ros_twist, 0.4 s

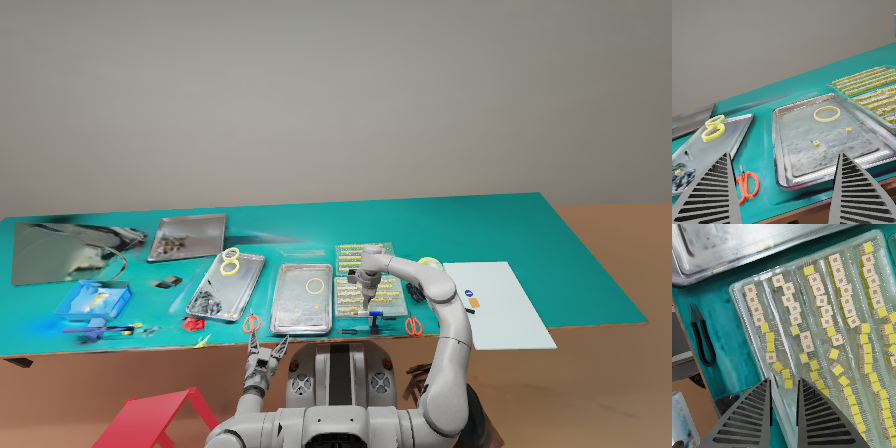R 538 -131 59, -5 2 -100, 95 -32 -5, 30. L 360 259 165, 93 0 -38, -12 -95 -29, 119. Camera -109 -16 1240, 70 1 -71, -1 -100 -3

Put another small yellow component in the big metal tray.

right_twist: {linear: {x: -0.001, y: -0.025, z: -0.006}, angular: {x: -0.05, y: 0.01, z: -0.02}}
right_gripper: {position: 0.032}
left_twist: {linear: {x: 0.000, y: 0.000, z: 0.000}, angular: {x: 0.00, y: 0.00, z: 0.00}}
left_gripper: {position: 0.119}
